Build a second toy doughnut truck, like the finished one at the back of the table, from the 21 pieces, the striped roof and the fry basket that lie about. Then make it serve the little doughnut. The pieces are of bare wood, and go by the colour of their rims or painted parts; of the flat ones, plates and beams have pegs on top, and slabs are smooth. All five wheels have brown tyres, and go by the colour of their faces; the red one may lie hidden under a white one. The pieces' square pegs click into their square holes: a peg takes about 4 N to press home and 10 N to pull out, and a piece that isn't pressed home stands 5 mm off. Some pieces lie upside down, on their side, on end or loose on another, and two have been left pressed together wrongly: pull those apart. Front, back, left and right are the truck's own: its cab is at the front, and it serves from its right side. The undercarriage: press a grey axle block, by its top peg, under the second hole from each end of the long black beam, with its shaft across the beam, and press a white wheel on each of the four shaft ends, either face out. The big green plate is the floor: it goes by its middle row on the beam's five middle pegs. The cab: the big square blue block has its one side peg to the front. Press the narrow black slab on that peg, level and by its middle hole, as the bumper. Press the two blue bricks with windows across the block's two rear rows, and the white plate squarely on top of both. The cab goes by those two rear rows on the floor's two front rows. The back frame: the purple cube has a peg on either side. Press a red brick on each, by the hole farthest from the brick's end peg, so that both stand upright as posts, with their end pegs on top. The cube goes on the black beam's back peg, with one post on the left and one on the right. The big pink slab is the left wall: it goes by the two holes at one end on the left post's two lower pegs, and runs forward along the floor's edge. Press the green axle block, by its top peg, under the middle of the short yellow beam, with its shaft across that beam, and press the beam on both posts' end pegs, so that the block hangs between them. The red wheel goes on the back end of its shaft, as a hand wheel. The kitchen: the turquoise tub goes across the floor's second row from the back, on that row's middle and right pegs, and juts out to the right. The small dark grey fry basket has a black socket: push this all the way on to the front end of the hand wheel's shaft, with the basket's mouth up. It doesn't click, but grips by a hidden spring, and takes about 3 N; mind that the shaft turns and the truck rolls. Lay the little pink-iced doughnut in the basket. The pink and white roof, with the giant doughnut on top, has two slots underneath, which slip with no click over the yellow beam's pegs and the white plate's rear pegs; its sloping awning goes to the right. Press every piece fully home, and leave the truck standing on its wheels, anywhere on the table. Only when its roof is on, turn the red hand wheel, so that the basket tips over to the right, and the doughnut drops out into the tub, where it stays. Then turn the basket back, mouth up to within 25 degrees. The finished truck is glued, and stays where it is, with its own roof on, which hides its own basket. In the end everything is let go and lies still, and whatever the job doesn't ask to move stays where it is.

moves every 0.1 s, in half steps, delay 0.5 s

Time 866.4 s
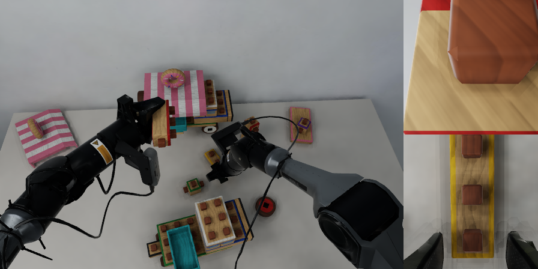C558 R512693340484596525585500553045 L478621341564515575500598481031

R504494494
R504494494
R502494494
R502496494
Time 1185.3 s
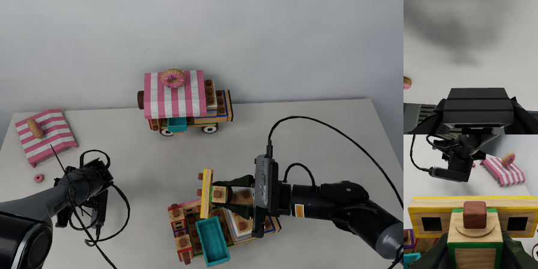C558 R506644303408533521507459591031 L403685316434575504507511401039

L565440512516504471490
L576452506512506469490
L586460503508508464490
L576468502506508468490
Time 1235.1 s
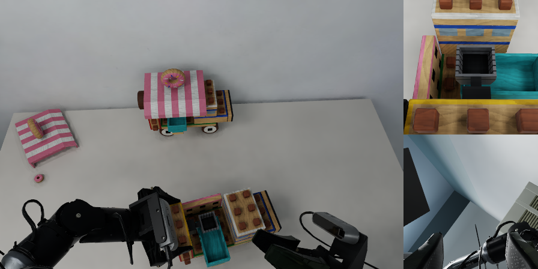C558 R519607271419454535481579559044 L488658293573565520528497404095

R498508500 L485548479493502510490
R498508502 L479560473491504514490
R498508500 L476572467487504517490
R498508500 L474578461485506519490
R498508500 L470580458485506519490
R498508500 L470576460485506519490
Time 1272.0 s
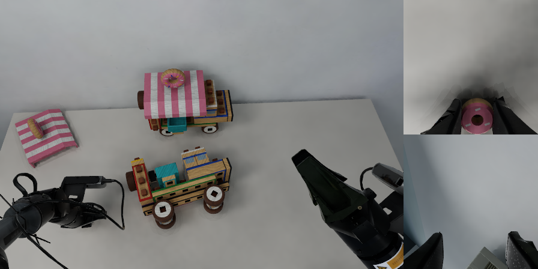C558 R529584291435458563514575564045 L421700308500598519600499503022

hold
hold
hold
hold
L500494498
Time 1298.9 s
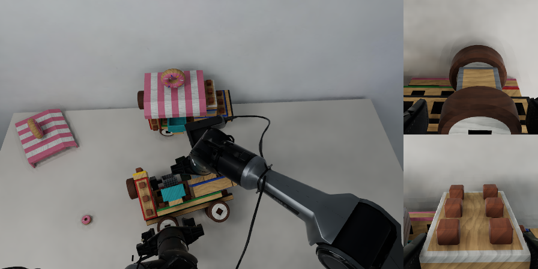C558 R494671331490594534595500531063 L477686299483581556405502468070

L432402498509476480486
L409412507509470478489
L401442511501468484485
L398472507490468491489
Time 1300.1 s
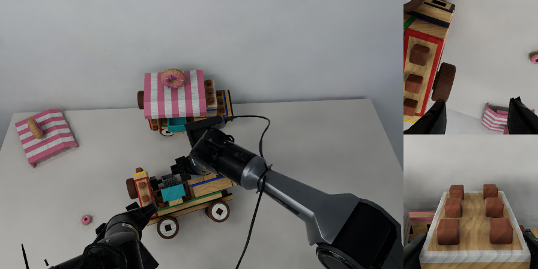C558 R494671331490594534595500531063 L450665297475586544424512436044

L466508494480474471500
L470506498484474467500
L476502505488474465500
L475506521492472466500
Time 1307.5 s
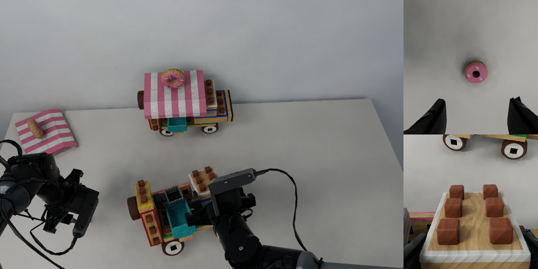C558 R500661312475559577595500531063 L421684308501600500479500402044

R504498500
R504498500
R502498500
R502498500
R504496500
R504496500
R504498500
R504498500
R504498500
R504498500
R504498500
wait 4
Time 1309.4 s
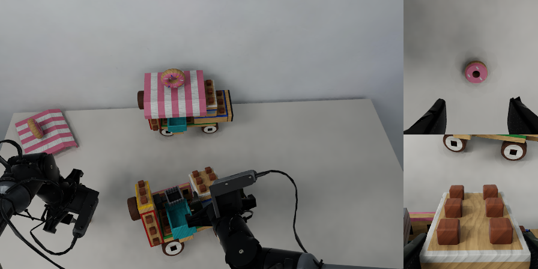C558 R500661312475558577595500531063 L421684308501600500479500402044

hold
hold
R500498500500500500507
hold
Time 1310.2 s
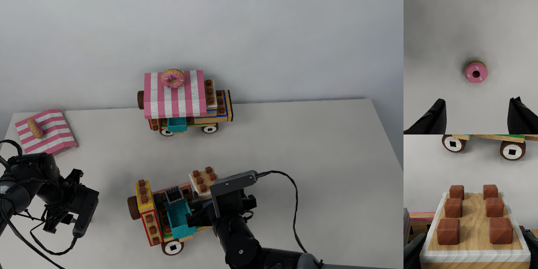C558 R500661312475558577595500530063 L421684308501600500479500402044

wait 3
R503506490496498498500
R505512478492498496500
R507512474492500496500
R505510472494498498500
R503510472494496496500
R501510472494494498500
R501510472494494496500
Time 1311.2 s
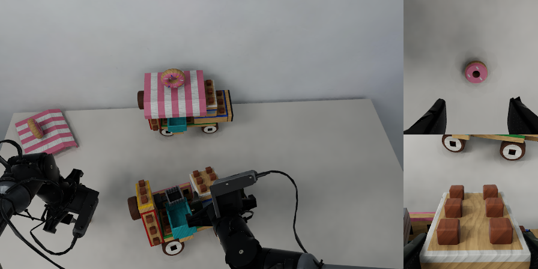C558 R501661312476559577595500530063 L421684308501600500479500402044

R503510472494496498500
R504510470494496498500
R504510470496496498500
R503510472496496498500
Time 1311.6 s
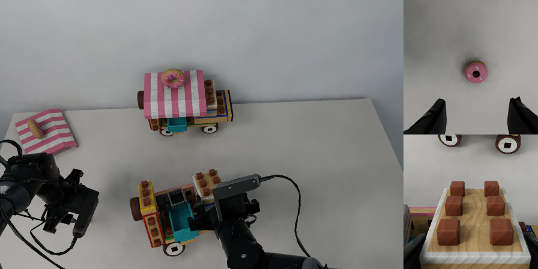C558 R502661309477560576596500529064 L421684308501600500479500402044

R503512472494496498500
R503512472494496498500
R503512472494496498500
R503514472494496498500
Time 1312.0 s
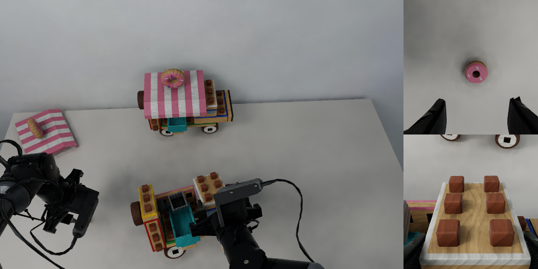C558 R503661306477561576596500529064 L421684308501600500479500402044

R503514472494496498500
R503514474496496498500
R505514474496496498500
R505516474494496498500
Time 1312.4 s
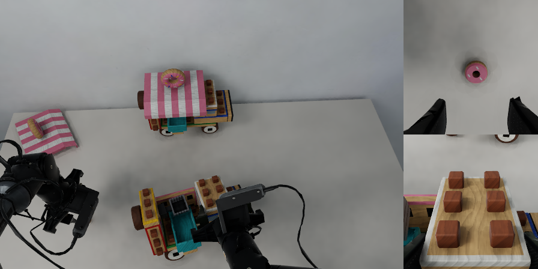C558 R504661303478562575596500529064 L421684308501600500479500402044

R505516474494496498500
R505516474494496498500
R505518474494496498500
R505518474494498498500
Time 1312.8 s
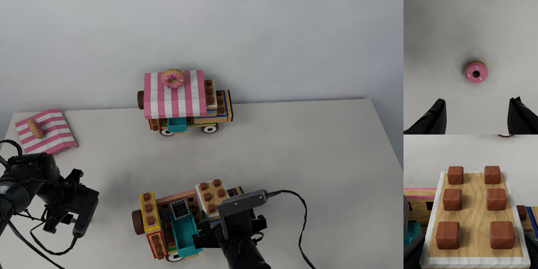C558 R505662300478563575596500529064 L421684308501600500479500402044

R505518474494498498500
R505518474494498498500
R505520474494498498500
R505520476494498496500
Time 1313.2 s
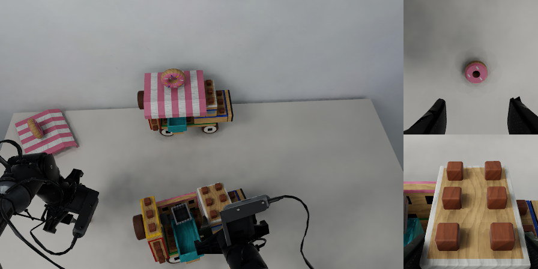C558 R506662298478564574596500529064 L421684308501600500479500402044

R505522476494496496500
R503522478494496496500
R503520484494496498500
R501518488
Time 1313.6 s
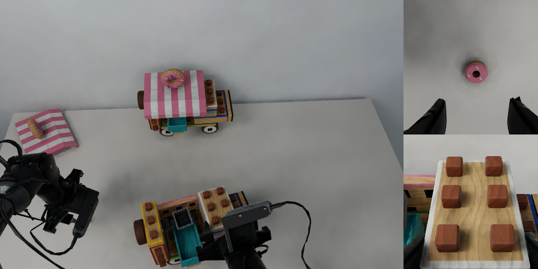C558 R507663294478565573596500529064 L421684308501600500479500402044

R500518492
R498516492
R498516492
R498516492
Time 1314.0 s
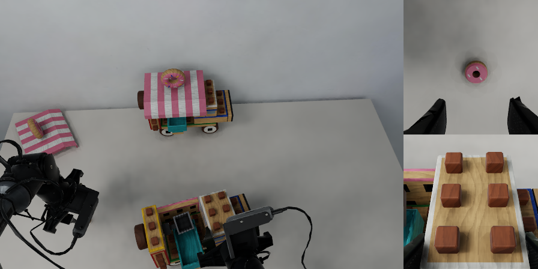C558 R507664292478565572596500529064 L421684308501600500479500402044

R498516492
R498516492
R498516492
R498516492
R498516492
R500514494
R500512496
R500512496
R500512496
R500506496500500498508
R502498498
R502500496
R502504494
R502504492
R502504492
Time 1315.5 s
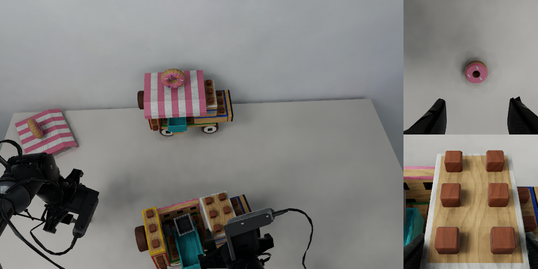C558 R508664292478566572596500529063 L421684308501600500479500402044

R502504492
R502504492
R500504494
R500502494
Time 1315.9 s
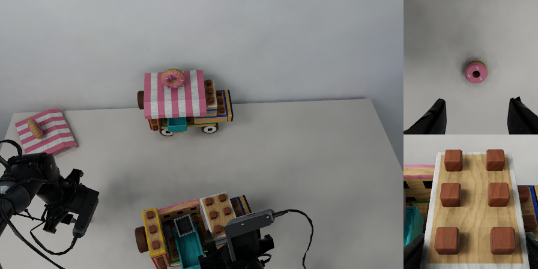C558 R508664291478566572596500529064 L421684308501600500479500402044

R500502496
R500502496
hold
hold
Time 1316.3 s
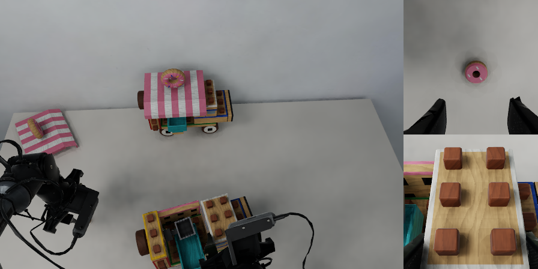C558 R508665290478566572596500530064 L421684308501600500479500402044

R500500500502502502516
R500500500502500502516
R498498500502498500509
R496494502504496498500
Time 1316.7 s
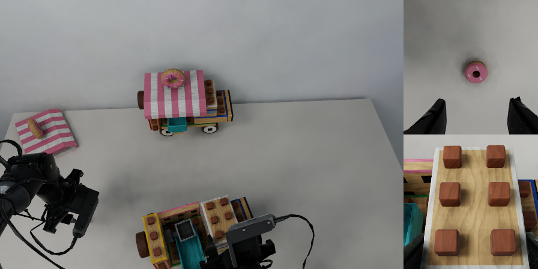C558 R508665289478566572595500530064 L421684308501600500479500402044

R494492502504494496500
R494492504504494496500
R494492504504494496500
R494490504504494496500
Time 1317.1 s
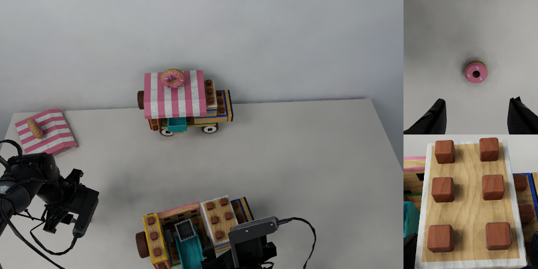C558 R509666289479567571596503526078 L421684308501600500479500402044

R494490504506494496500
R494490504506494496500
R494490504506494496500
R494490506506494496500
R494490506506494496500
R494490506506494496500
R494490506506494496500
R494490506506494496500
R494490504506496496500
R496492504
R496494504
R498494504
R498494504
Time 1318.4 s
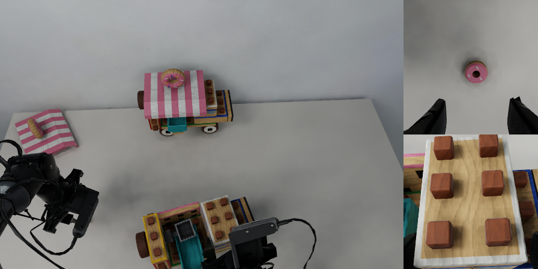C558 R509667289478567571596502527078 L421684308501600500479500402044

R498494502
R498494502
R498494504
R498494504
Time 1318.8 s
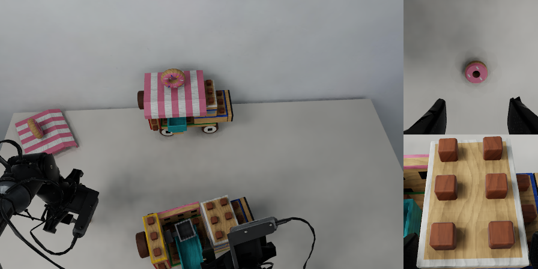C558 R509666289478566571596501529078 L421684308501600500479500402044

R498494504
R498494504
R498494504
R498492504
R500494504
R500496502
R502496502
R502496502
R502492494
R505488486500500500500
R507476474
R514466465
R516464467
R516466471
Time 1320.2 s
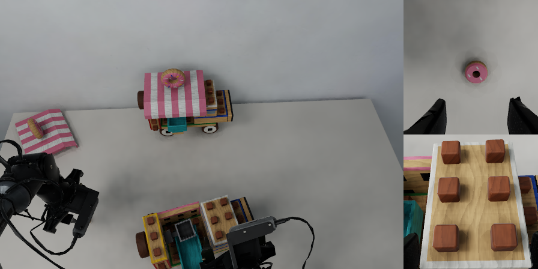C558 R508666289478566572596501529078 L421684308501600500479500402044

R513476479
R511480483
R509488490
R506492494
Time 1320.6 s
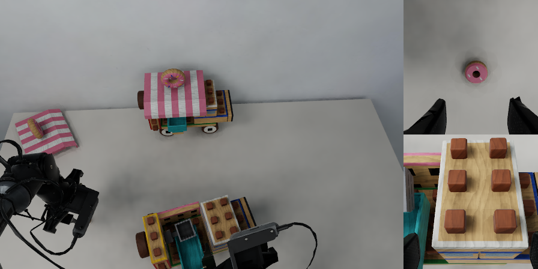C558 R509662284477566572595500530078 L421684308501600500479500402044

R504494498
R504494498
R504494498
R504496498
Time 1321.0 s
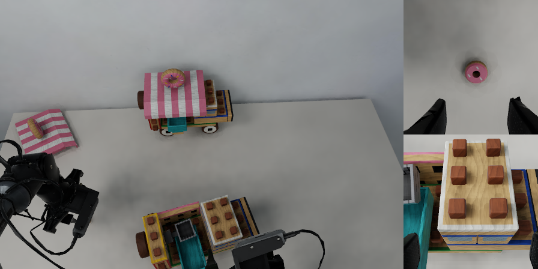C558 R510659281478566572595500530078 L421684308501600500479500402044

R504496498
R504496498
R504496498
R504496498
R502496500
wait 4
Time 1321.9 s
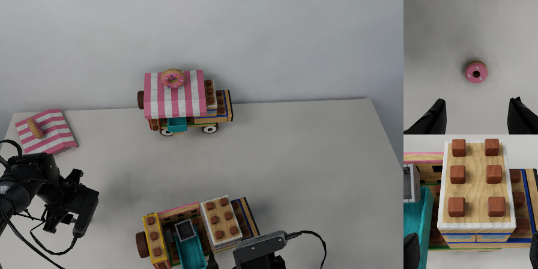C558 R511659281478566572596500529078 L421684308501600500479500402044

L500502498500494498500
L500506494500488494500
L500510492501478488500
L501514488501468482500
L501514486499462480500
L501514486499460480500
L501512490501458480500
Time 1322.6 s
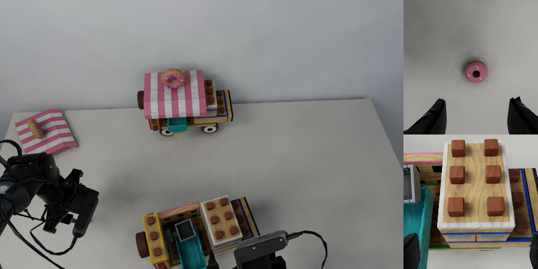C558 R511658281478566572596501529078 L421684308502600500480501402044

L501514488501458480500
L498512492501458480500
L498510494501458480500
L498508494503458480500
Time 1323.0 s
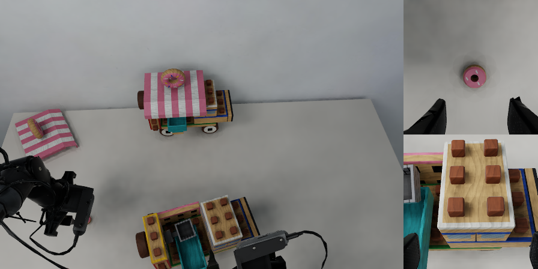C558 R511658281478566572596501529078 L421685307512599503499503400044

L496508494503458480500
L496506496501460482500
L494504498503460484500
L498508500501468488500
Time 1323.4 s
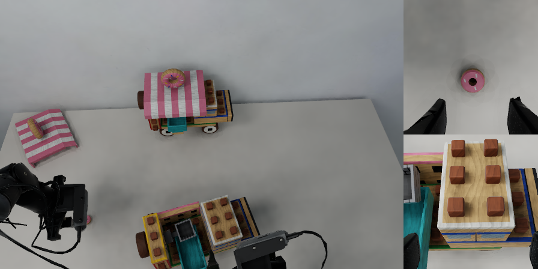C558 R511658281478566572596501529078 L420687306521597508522503402044

L502514498501476490500
L504514498500484492500
L506518498498490494500
L508522496498494496500
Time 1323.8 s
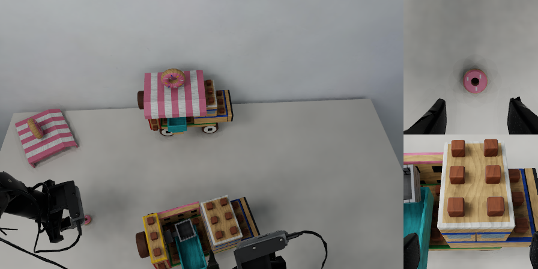C558 R511658281478566572596501529078 L418688306528595515545501411044

L508520494
L508516492
L506512492
L506510492
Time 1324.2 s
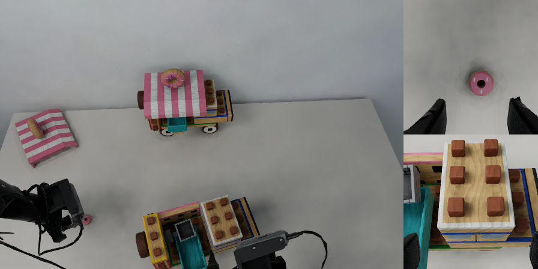C558 R511658281478566572596501529078 L418689307530593520553501415044

L506510492
L508510492
L508508492
L506508492
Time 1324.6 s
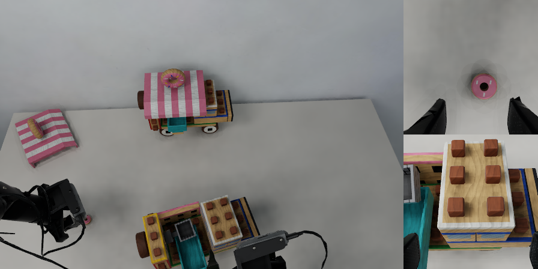C558 R511658281478566572596501529078 L418690307529593520554501416044

L506508492
L506508492
L508508492
L508508492
L506508492
L504506494
L504506494
L504506494
L506506494
L506506494
L504504496
L504504496
L504504496
L502504496
L502504496
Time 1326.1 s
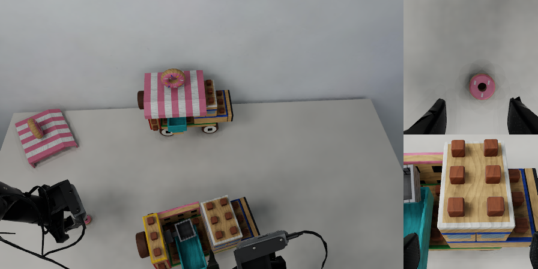C558 R511658281478566572596501529078 L419691307530593519554500416044

L502504496
L504504496
L504504496
L502502498
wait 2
R505492510498506504500 L504506500
R509484521496512506500 L504510502
R520468539491522514500 L510522503
R529458554491528518500 L516532501
R524468541493522514500 L514524501
R530468542493522514500 L512524503
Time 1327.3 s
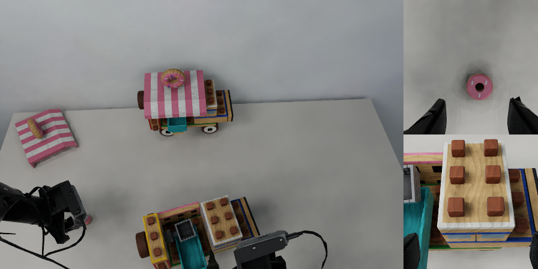C558 R511658281478566572596501529078 L419691307530593519554500416044

R538466546493524516500 L510524505
R534470542493522514500 L510522503
R542472542495524514500 L508520502
R550476545495526514500 L508518502
